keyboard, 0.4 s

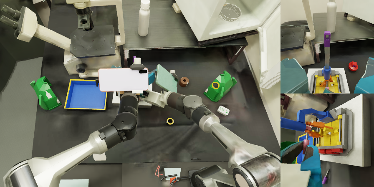R 10 723 387, -60 58 54, 68 73 -3, 9. L 8 609 426, 7 33 94, 100 -1 -7, 9. Camera 846, 4 89 46, 100 -5 0

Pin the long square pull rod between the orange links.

R> d1 r1 w3 x7 L> x7
